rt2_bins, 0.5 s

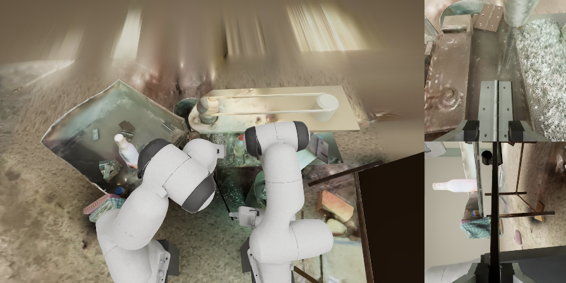R 165 -114 -20, 15 98 -12, -7 -11 -99, 8. L 469 -2 65, 44 -2 -90, -5 -100 0, 25. Camera -95 -15 1143, 50 -2 -86, -4 -100 0

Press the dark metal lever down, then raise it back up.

0 143 128 153 126 156 120 252 128 128 128 128 128 128 174
